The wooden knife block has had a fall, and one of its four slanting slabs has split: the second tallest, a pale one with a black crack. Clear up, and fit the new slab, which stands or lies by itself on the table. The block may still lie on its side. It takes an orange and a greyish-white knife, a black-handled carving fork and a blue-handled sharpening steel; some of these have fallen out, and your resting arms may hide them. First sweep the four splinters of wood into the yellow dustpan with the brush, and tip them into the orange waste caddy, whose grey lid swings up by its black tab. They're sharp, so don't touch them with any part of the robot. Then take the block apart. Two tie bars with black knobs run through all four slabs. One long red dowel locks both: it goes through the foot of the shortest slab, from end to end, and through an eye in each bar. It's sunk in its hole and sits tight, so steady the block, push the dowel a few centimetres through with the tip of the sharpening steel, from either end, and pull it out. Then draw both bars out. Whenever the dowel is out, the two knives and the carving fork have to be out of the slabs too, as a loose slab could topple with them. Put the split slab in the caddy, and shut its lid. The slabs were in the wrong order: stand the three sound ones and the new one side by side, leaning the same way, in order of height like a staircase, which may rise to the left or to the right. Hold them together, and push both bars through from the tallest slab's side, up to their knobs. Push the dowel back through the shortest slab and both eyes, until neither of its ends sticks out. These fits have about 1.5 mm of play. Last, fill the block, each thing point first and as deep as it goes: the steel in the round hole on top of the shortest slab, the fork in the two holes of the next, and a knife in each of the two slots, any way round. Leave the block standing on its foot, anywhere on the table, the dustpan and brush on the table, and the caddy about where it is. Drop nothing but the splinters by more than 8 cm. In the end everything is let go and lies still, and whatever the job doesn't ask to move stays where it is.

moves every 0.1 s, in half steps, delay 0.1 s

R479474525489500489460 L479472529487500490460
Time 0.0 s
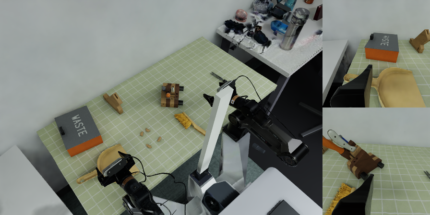C553 R568746461439536571574494567101 L446745367437525573576499565101

R456446550475500481460 L461444559475500479460
R442440568475500481464 L447438577475500479460
R438452572482500484484 L441452582480500482468
R442474570482500486495 L445476577482500484480
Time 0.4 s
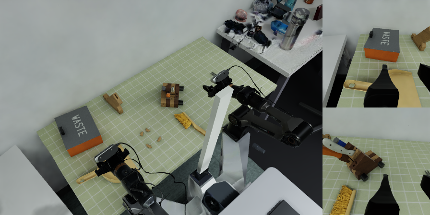C553 R562740468444551565573495568054 L440739375441542569576499565048

R460486549487500490500 L460488555487500490493
R472500516489498489500 L453482548494498499500
R478518489484496488500 L441480545499496506500
R483530476480498484500 L425474549501494510500
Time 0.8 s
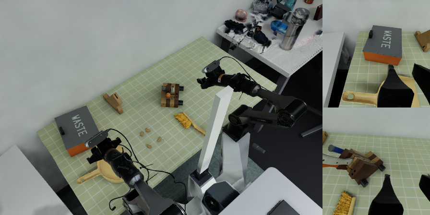C553 R555738474447561559572496569051 L432737384443551564575501566035

R490524483484500486500 L442476537501496510500
R496528470484500484500 L440476536503498512500
R501534456482498482500 L432480538504498514500
R503542441479498480500 L419478544504498518500
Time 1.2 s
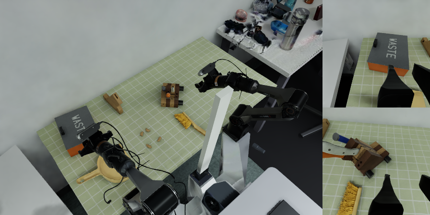C553 R553743468452572550570497571051 L421734390439548562573505568035

R505532457484500486500 L438480536506498513500
R505534457484502484500 L438484538508500513500
R506540451484500482500 L433492542506502513500
R505546439479500478500 L421494550506504515500
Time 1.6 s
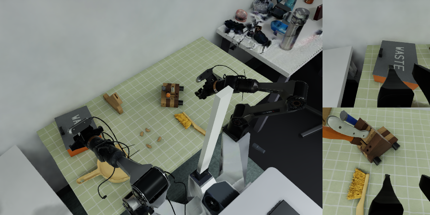C553 R553748460456579543569499573051 L412734395436544562572508569035

R507534457486500484500 L441492541505506511500
R509536455484500482500 L445502541507508509500
R508540449484500482500 L441512545509510507500
R506548437479498478500 L432518553509512507500
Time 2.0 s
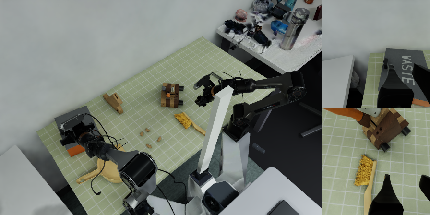C553 R553753452462586534567500574051 L402735401435540565574512567035

R506538453484502484500 L447512541509510505500
R508540451482502482500 L452520540510512503500
R509542444479500480500 L451534540512516501500
R510546436479500478500 L447542545512518499500
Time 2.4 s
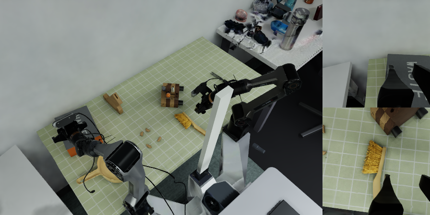C553 R552758444469592525566502575051 L393739408438536569577511563035

R508538449484500482500 L460534537510514499500
R507532457486500486500 L471532530510514497500
R506528463486500488500 L479530523510512497500
R504526465487500490500 L480532519509512495500
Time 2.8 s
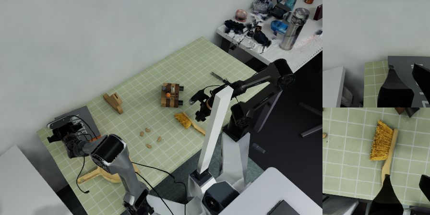C553 R553764436478596515566503575051 L386746413444534575582508557035

R502522468489500491500 L486528518507512495500
R501518474491498493500 L486522514508510497500
R501516478493498493500 L490516513508508497500
R502514482493500495500 L491512511506506497500
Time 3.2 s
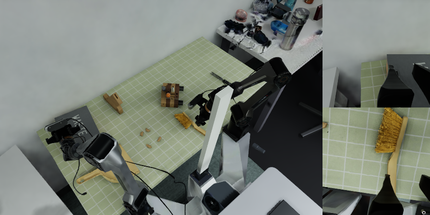C553 R553767431483598509566504575051 L384752415449533580585504552035

R500512482495500495500 L491512511506506497500
R500512484495500495500 L491512509506506497500
R500512484495500495500 L491514509506506497500
R498508486 L493508509506504497500
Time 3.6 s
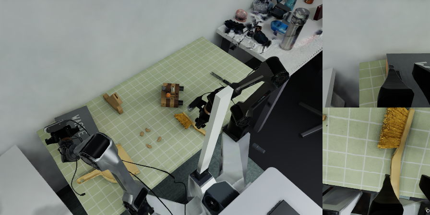C553 R554769429485599507565504576051 L383754416452533581586502550035

R499506490 L495502507
R497502494 L497498506
R498502496 L497498504
L498498504
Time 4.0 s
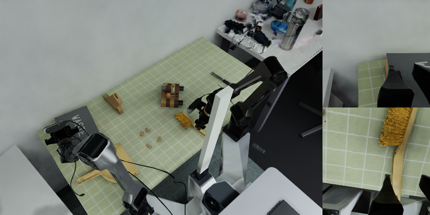C553 R554770428487599506565504576051 L382755416453532582587501550035

L498498504
L498498504
L498498504
L498498504
L498498504
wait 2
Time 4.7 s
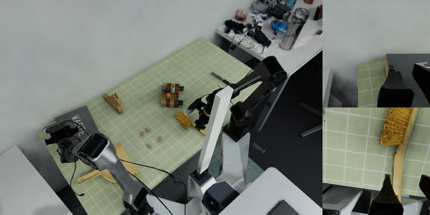C553 R554770428487599506566504575051 L382755417453532582587501549035

hold
hold
hold
R498518504498498500500 L498516500
R499534506 L498528502
